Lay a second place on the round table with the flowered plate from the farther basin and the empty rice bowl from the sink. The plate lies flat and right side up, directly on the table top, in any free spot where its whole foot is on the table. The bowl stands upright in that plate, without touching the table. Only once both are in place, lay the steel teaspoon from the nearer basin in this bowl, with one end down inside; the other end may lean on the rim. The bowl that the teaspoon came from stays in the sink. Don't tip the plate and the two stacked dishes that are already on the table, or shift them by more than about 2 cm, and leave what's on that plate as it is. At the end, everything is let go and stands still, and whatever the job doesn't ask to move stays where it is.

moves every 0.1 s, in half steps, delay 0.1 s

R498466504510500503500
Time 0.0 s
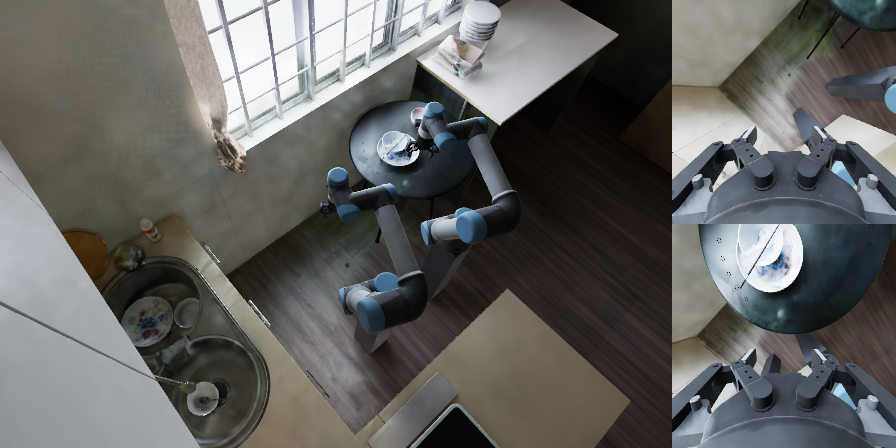C561 R600890557498600498600502497085 L506890477502600501600499497085

R498376508531500509500
R502258496562500519500
R514168458583500526500
R514268453558500518500
R525274418556500517500
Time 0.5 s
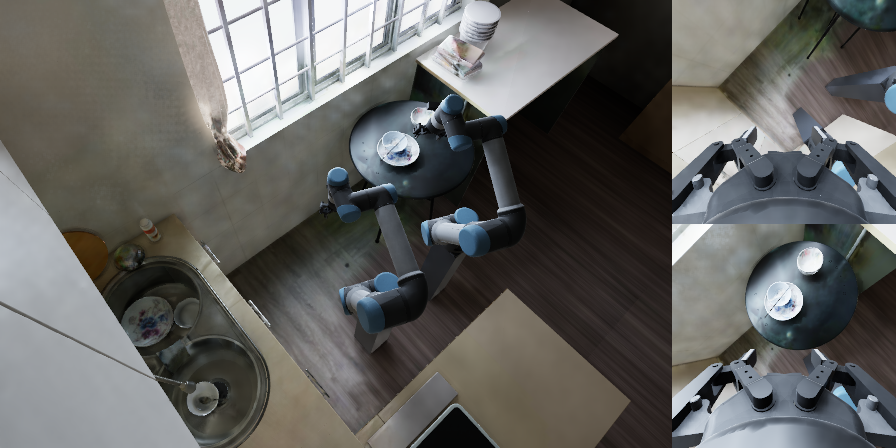C561 R601848554487593535599514500085 L506890477502600501600499497085

R530296399553500515500
R527318409547500514500
R518404437525500508500
R507472477508500502500
R504478482508500502500
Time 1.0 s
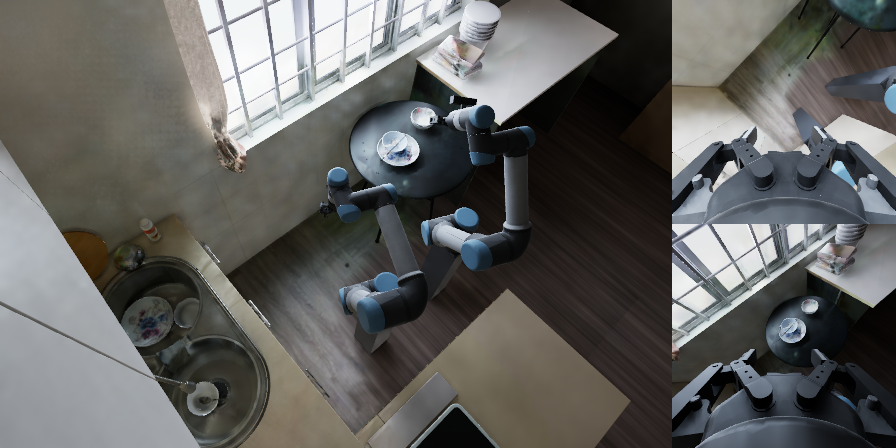C561 R605813538479576561597522505085 L506890477502600501600499497085

hold
hold
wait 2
L495498502500496500500
L478490509500486500500
L451482518500470500500
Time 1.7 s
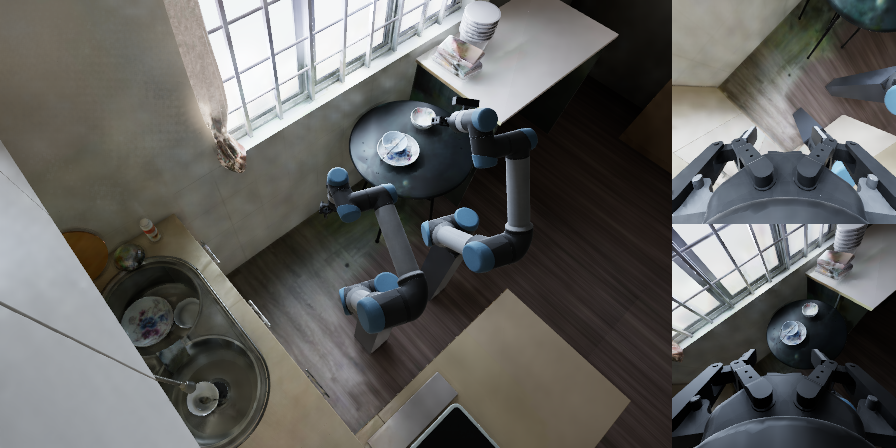C561 R606812537479575563597522506085 L505889477501600501600499499085

L420472527502452501500
L389468530502436501500
L359466528502424501500
L329470521502412501500
L300478504504404502500
